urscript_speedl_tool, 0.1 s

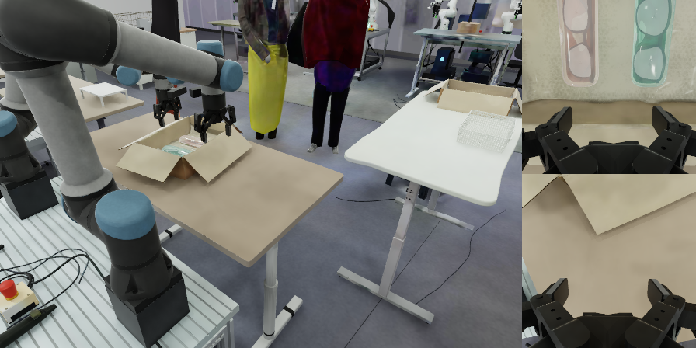R -149 456 996, 0 100 0, 79 0 61, 85. L -399 534 1324, -1 100 0, -46 0 -89, 85. Camera 664, 0 52 86, 100 0 0

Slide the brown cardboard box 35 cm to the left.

speedl(in_tool([0.000, 0.000, 0.000, 0.00, 0.00, 0.00]), a=5) # right
rq_move(1) # right
speedl(in_tool([0.000, 0.000, 0.000, 0.00, 0.00, 0.00]), a=5) # left
rq_move(0) # left
